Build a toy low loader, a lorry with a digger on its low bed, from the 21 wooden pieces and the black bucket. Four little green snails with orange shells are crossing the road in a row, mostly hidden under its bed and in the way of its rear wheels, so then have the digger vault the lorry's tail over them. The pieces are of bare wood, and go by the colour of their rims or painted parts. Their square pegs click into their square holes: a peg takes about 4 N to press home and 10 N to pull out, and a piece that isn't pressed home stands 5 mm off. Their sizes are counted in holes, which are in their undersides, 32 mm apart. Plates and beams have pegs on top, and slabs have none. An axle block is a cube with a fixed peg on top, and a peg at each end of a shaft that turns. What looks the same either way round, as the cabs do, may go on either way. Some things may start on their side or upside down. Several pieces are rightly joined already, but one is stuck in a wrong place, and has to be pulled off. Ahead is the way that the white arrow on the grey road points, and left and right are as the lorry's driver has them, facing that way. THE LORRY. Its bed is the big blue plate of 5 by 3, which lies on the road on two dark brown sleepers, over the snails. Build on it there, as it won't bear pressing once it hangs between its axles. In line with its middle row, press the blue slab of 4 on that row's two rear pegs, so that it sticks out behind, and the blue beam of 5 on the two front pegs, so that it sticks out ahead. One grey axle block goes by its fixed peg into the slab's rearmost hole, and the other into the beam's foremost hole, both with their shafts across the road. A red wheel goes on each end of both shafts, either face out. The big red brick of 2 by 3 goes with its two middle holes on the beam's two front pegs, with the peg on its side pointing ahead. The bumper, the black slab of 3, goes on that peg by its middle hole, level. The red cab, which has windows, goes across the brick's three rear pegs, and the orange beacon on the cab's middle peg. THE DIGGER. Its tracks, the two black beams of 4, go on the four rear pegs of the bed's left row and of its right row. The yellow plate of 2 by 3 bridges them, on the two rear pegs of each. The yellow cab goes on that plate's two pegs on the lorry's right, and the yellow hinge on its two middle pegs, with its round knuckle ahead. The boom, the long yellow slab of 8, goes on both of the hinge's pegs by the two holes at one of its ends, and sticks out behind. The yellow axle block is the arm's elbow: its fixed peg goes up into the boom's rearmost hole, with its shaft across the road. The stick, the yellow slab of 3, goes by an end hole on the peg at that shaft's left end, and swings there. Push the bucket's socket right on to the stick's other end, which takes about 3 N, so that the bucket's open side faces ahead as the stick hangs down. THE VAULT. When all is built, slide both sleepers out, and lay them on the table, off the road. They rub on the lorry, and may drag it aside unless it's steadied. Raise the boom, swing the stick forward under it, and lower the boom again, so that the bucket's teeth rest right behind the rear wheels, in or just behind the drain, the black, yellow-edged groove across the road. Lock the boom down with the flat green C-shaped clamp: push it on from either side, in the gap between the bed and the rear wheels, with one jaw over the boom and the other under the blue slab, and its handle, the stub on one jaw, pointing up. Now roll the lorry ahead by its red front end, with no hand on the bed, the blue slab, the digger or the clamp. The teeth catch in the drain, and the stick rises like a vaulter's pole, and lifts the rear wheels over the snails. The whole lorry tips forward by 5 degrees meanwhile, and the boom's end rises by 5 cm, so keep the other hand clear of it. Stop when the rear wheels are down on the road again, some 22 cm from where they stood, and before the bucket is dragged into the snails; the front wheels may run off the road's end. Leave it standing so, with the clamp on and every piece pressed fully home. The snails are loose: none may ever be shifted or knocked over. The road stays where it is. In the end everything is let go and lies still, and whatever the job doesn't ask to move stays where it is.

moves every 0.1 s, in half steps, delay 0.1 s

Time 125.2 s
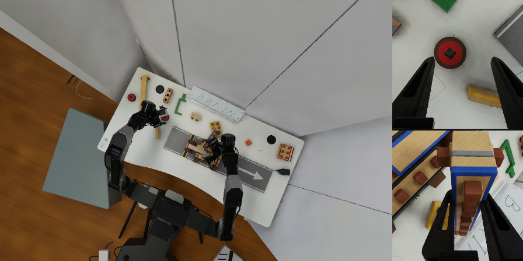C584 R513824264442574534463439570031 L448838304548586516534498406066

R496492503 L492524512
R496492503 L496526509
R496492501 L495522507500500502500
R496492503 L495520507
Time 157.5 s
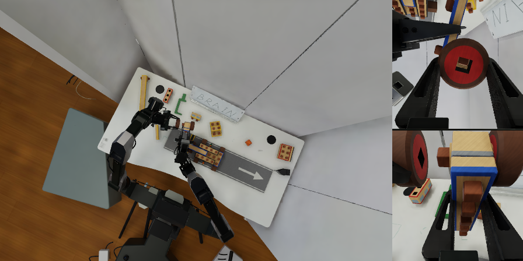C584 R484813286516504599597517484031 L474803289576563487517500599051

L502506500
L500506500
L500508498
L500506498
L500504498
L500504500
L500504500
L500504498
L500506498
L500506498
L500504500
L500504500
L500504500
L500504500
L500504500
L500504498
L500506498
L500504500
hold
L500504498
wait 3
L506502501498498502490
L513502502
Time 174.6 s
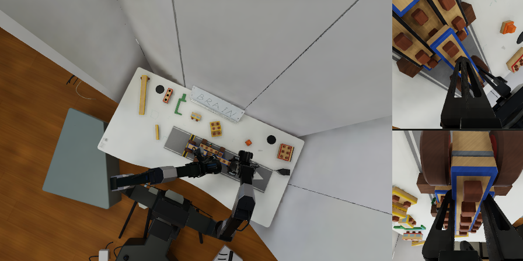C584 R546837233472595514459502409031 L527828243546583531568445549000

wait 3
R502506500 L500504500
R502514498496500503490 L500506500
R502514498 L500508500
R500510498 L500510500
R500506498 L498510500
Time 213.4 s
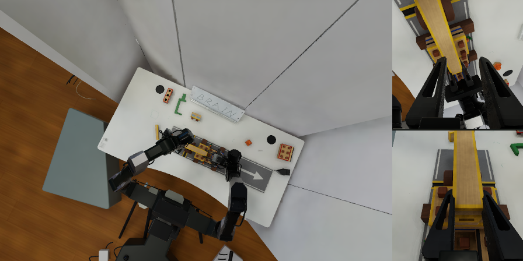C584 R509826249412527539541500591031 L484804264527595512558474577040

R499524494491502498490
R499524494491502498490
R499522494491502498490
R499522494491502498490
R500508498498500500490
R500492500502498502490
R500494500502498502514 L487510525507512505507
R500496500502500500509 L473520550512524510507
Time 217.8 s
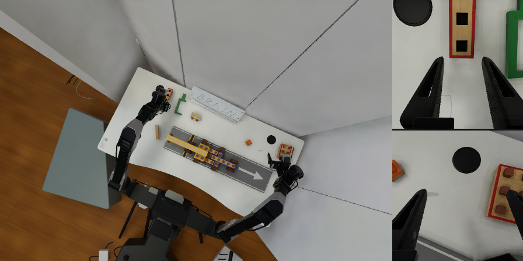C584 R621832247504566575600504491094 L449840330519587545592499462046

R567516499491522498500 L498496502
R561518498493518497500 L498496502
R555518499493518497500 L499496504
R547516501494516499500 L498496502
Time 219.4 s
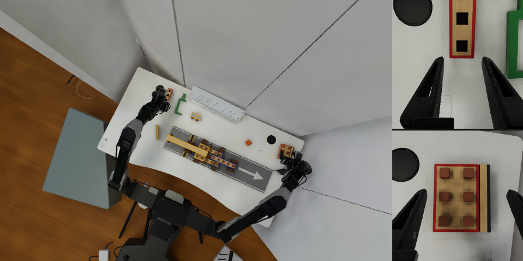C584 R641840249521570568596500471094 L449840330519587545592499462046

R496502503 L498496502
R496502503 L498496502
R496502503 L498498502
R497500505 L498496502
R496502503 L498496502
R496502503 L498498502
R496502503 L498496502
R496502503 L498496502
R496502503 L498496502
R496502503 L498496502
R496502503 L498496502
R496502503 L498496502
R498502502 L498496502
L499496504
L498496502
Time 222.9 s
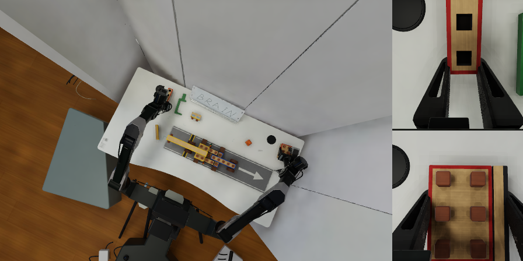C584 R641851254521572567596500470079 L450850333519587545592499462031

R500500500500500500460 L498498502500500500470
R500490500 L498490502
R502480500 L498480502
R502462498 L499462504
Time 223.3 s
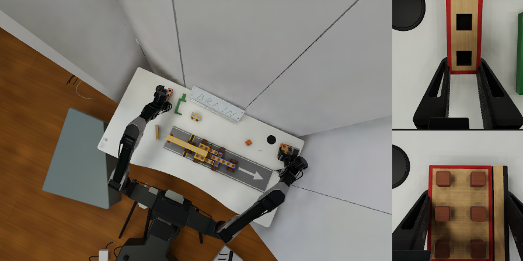C584 R641851254520572566596500470079 L450849332519588544592500462031

R504446499 L499446506
R507450503503498495490 L502452508
R507462507505498493490 L502468510505500497490
R505480503 L499486506
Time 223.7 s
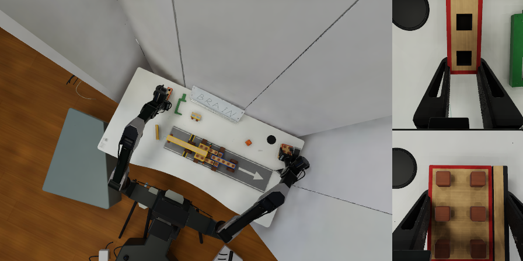C584 R641846254520573566596500471079 L450844333519588544592499462031

R504488501 L499492504
R504488501 L499492504
R504488501 L499492504
R504488501 L499492504
R504488501 L498494502
R504490501
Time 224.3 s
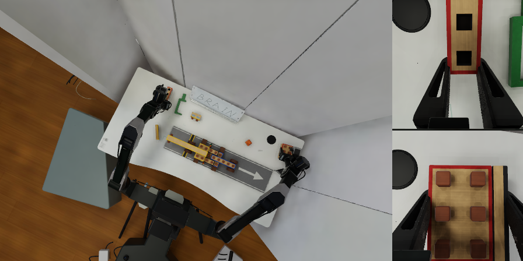C584 R640846254520573566596500471079 L450843333519587545592499462031

R504488501
R504490501
R504490499
R504490499
R504490501
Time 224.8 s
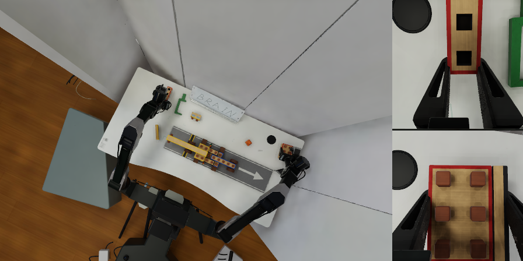C584 R641846254520572566596500471079 L450843333519587545592499462031

R504490501
R502492500
R504492499
R504492499
R504492499
R502494500
R502494500
R504492499
R504492499
R504492499
R504492499
R485474497 L511480492496502493490
R468458492502502500490 L519460482491502487490
R447452490 L523458475486504482490
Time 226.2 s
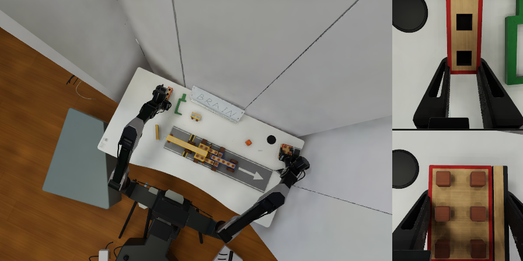C584 R638845252520573565595501470079 L451841331523588541592494461031

R431454492505502497490 L530462476487504478490
R429460492 L526474476488504480490
R428466486 L523480475486504482490
R430466486502502498490 L523480473484504481490
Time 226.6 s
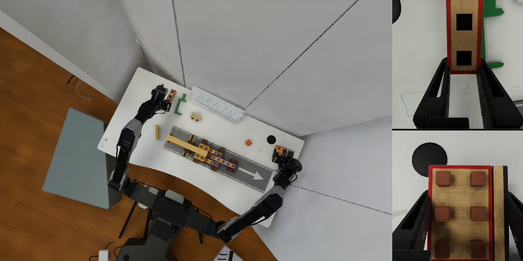C584 R626840250521572566595501469079 L457835326537587532588477459031

R430466488 L524480477486504482490
R428466488504502497490 L523480475486504482490
R428468486 L527480472486504480490
R430470486 L525482472486504480490
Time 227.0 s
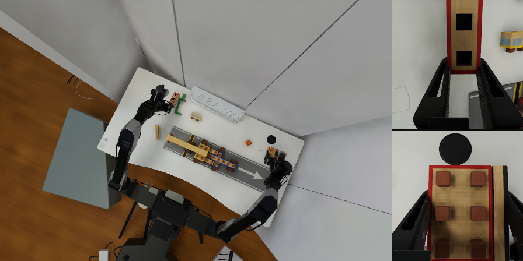C584 R612837247523572565594500466079 L462832321550584521583461459031

R430470486504502497490 L525480472486504480490
R430470486 L527482470484504481490
R428470486 L525484472484504483490
R428470488504500499490 L525482471484504483490
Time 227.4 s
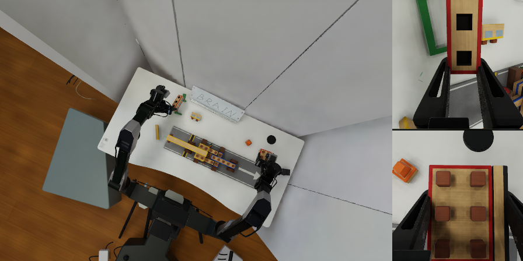C584 R599834244524572565594500465079 L467828316562578512575446462031

R428470486504502499490 L528482468484506481490
R430472488 L527482470486506482490
R430472486504502497490 L527484472486506482490
R430472486 L529482470484504481490
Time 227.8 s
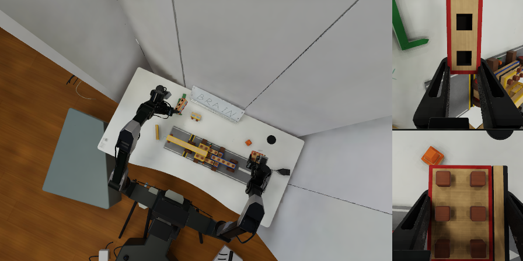C584 R586830241526572565593500462079 L472824310572570502566433465031

R430474486 L527484470484504481490
R430474486504500499490 L529484470486506480490
R430474486504502499490 L529482470484506481490
R430476488 L527484470486506482490
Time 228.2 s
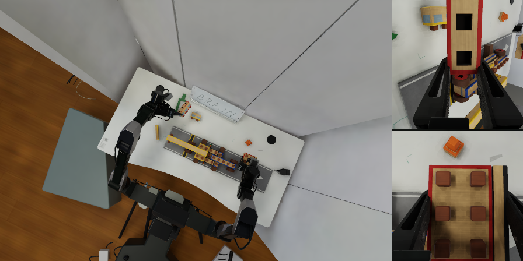C584 R572827238527571564592500461079 L477821305581558492554421472031

R432476485504500499490 L528482468484506481490
R429476484504502499490 L531480463481506477490
R440480488 L527484470486506482490
R451498492 L528482466486506480490
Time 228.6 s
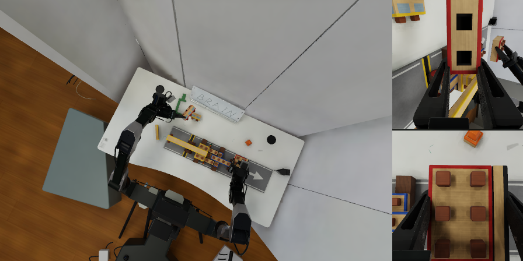C584 R559824236528571565592500460079 L482817299588545484542412479031

R457518490502502500490 L535476460481506475490
R472528491 L538474454478510472490
R491528494 L539476453480510471490
R504516497 L525488471489506484490
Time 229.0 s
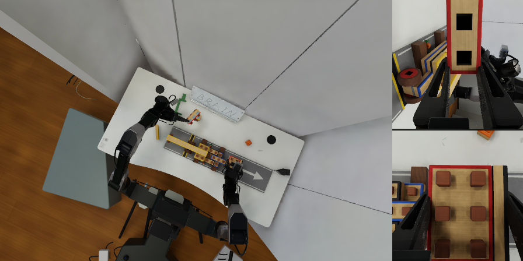C584 R554828235529570566591501459079 L489811293594525475523403492031

R504506499 L521492471489506486490
L523488471486506482490
L525492471488506482490
L516502476492504491490
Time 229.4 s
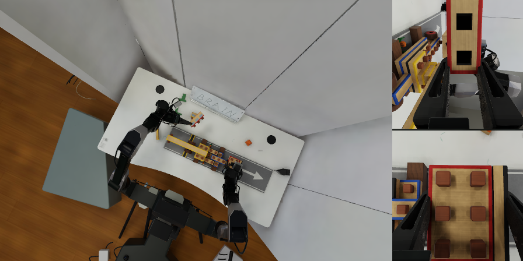C584 R554829234529570565591500459079 L493807287595511470511401499031

L513506483493504495490
L513502485491504494490
L515500485492504491490
L513506483493504493490
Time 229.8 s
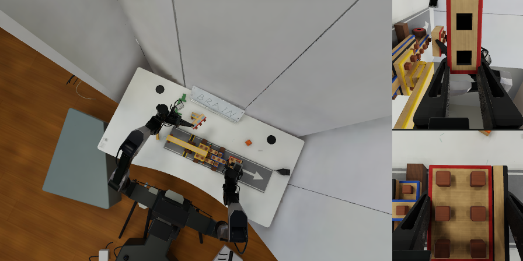C584 R555829234529570565591500459079 L495806286595505469506400502031

L513506483493502493490
L511504485494502493490
L513504485494504493490
L509508492495502497490
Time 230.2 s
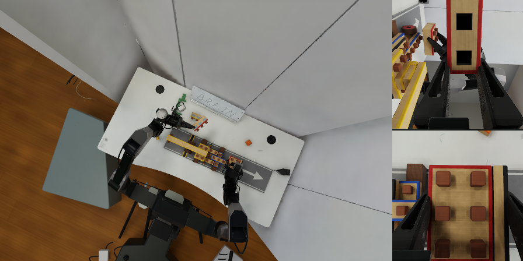C584 R555829234529570565591500459079 L497804283594498467500400506031

L505512495
L504510497
L504506497
L504504499
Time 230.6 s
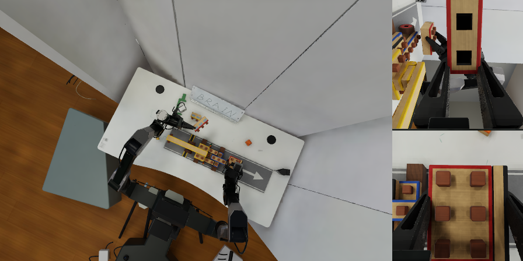C584 R555829234529570565591500459079 L497805283594498467500400506031

L504504499
L504506497
L504506497
L504506499
L504504499
L504506497
L502506498
L504504497
L504504499
L504506499
L504506499
L502506500
L502506498
L504504497
L504504499
L504504499
L502506500
L502506500
L502506498
L504506497
R498506498498498500490 L504504499
R494512499 L504504499
R492514500496500503490 L504504499
R496516499 L502506498
R502516500 L502504500
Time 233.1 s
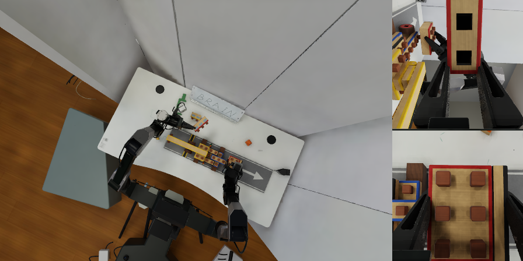C584 R554830234529571564591500459079 L497805283594498467500400506031

R502510500 L504504499
R502506498 L504504499
R500502500 L502506498
L502506500
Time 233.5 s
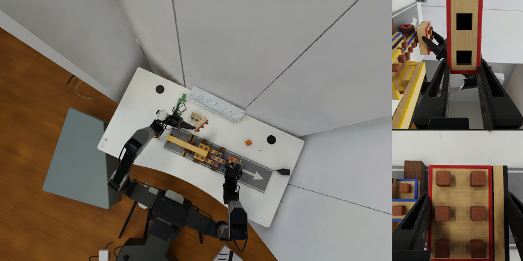C584 R554832234528572564591501459079 L497805283594498467500400506031

L504506499
L504504499
L502504500
L502506498
L502506500
L504504499
L504504499
L502506498
L502506500
L504504499
L504504499
L502506500
L502504498
L502504498
L504504499
L504506499
L504506499
L502506500
L502506498
L502506500
L504504499
R496494499 L504504499
R492488500 L502504498
R494492501 L502506500
R499498506504498497490 L504504499
R503502504 L504506499
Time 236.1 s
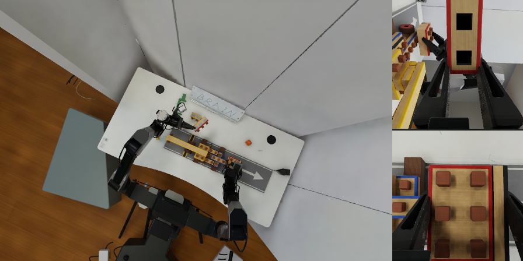C584 R554831234528571564592500460079 L497805283594498467500400506031

R500506500 L502506498
R500506498 L502506500
R500504500 L504504499
R500502502 L504504499
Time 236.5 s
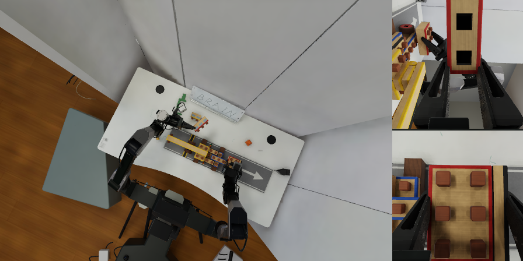C584 R554832234528571564592500460079 L497805283594498467500400506031

R500504502 L502506500
R500508502 L502506500
R500512502 L502506500
R497532486490500502490 L504504499
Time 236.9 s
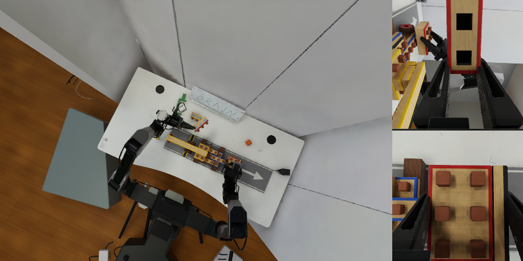C584 R554833234528571565592500460079 L497805283594498467500400506031

R494550471482500502490 L504504497
R496542472484500501490 L502504500
R494552460476498503490 L502504500
R492562451470498502490 L502504500
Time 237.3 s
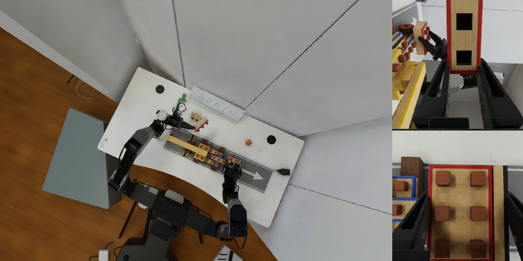C584 R554834234528571564592500460079 L497805283594498467500400507031

R491566445468498502490 L502504500
R491562447470496502490 L502504500
R492558451472496502490
R494536471482498502490
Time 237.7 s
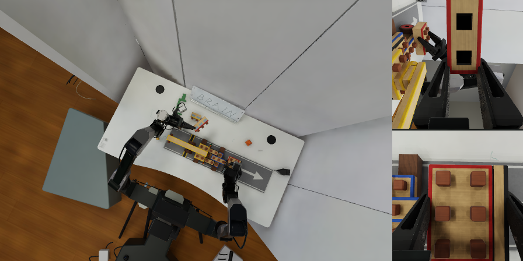C584 R554835234528572563591500459079 L497806283594498467501400507031

R496514489494500501490
R495516487492498500490
R497520484492498500490
R497520484492500500490
R497520484490498500490
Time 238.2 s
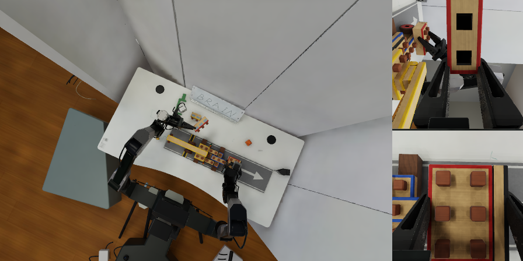C584 R554835234528572563591500459079 L497806283594498467501400507031

R497520484490498502490
R497520484490500500490
R495520485490498500490
R497520484490498500490
R499506494498500500490
R499490504504500499490
R499492504502500500514 L521494483496498501490
R498496502502500500509 L545490468492498502490
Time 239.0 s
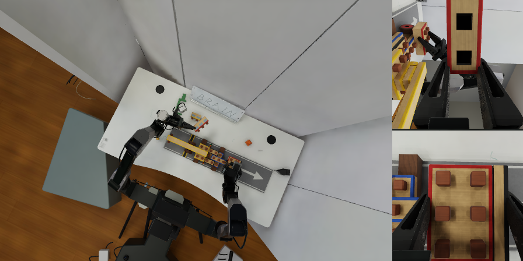C584 R554835234528572563591500459080 L498806283595498469501400508031

R494474491500500500507 L559490451492500500490
R490452482 L563488446492500500490
R489442486 L552490457494500499490
R488442500509498513500 L552490457494500499490
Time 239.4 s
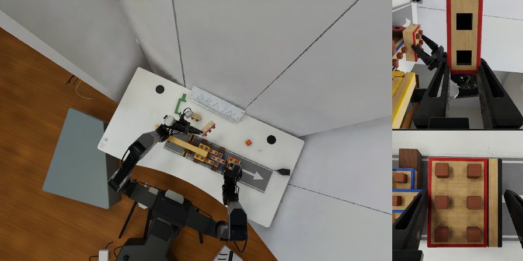C584 R553830231528573562591499459088 L510804274595497470502401515031

R489450508507498525500 L556490456492498500490
R496462509504500522500 L545494462494500499490
R499466516505500524500 L547494458494500499490
R496474519505498534500 L551494461492498500490
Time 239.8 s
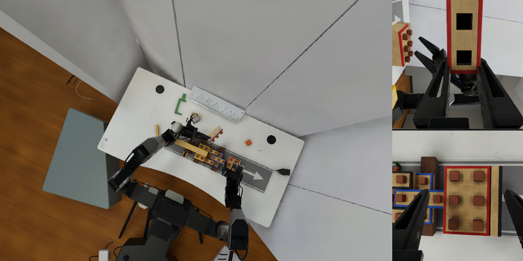C584 R551823232514575565591515462088 L519803268596495472501402519031

R499474525506500538460 L554492456492500500490
R499474525506500538460 L554492454494500499490
R499476525503500536470 L531498473
R499478525503500536490 L512502487
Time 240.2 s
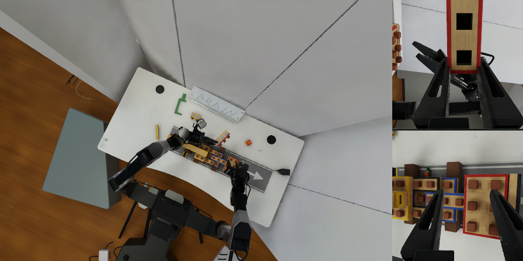C584 R550818237493573568584541464048 L528801260596494473500403524031

R499480525504498538500
R499482525504498538500 L499500504
R499484523501500536500 L499500504
R497482523501498536500 L499500504
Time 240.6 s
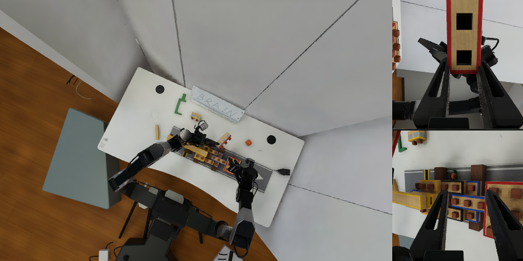C584 R548813241473566570571563468046 L529801260596494473501403524031

R499482525502498538500 L499498504
R501482526504498538500 L497500505
R499484525502498538500 L497500505
R499484525502498538500 L497500505
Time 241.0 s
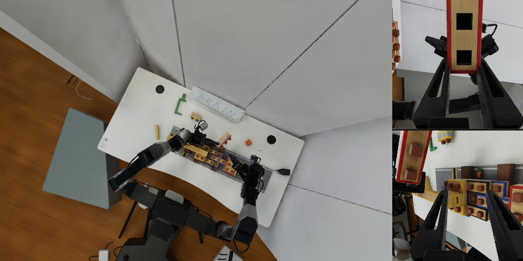C584 R547808246454554570551581471046 L529801260596494473501403524031

R499484525503498536500
R499484525503498536500
R497484525502498538500
R497486525502498538500
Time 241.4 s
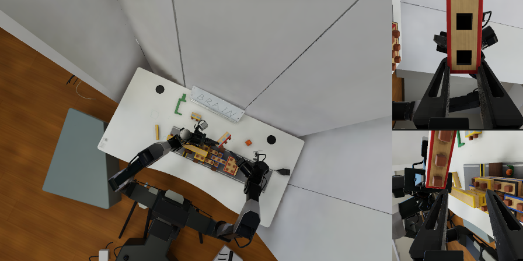C584 R546803250440538571528593474046 L528801260596494473500403524031

R497486525503496536500
R497488525503496536500
R499498515500498522500
R494510511500500508500
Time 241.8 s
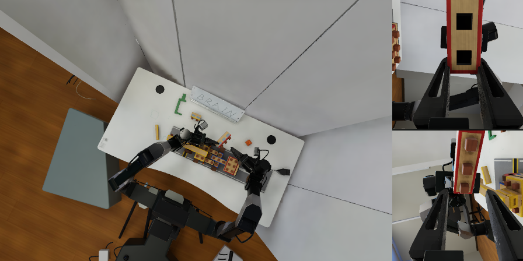C584 R545799255432521570507597478046 L528801260596494473500403524031

R488508513499500506500
R487504515
R484508513499498504500
R484506513
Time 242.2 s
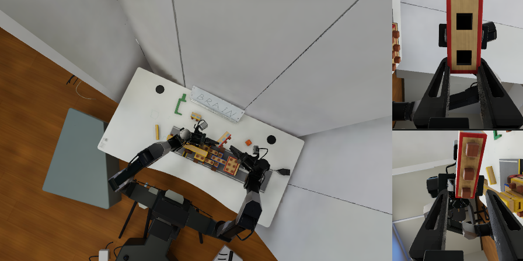C584 R544799257431519570504597478046 L528801260596494473500403524031

R484506513499500504500
R484504513499498506500
R487504509
R493506504
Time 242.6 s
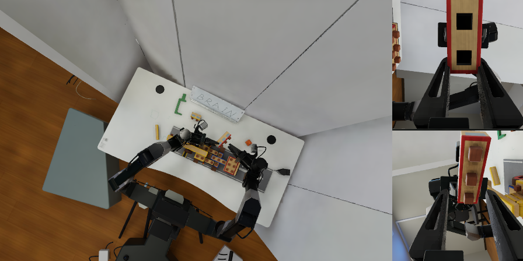C584 R542799259431517570502598478046 L528801260596494473500403524031

R495504503
R496502501
R496502501
R496502501
R496502501
R496502501
R496502501
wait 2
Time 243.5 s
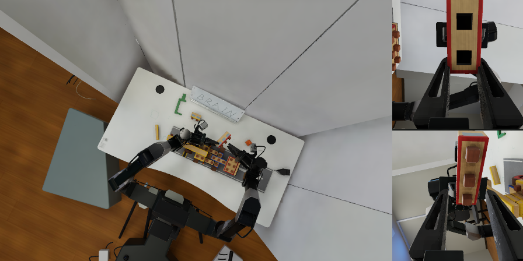C584 R542800259430517569501597478046 L528801260596494474500403524031

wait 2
R490504512498498500500
R482510522496496501500
R480514524496494501500
R486512519
R489508515
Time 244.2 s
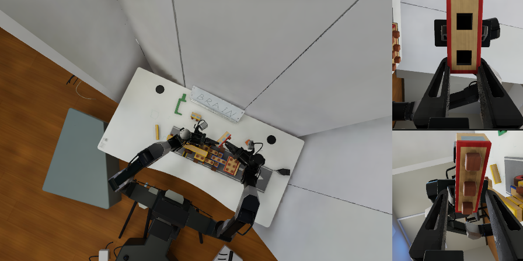C584 R538801263428518567501597476046 L528801260596494474500403524031

R488504513
R488504513
R490504512
R490504512
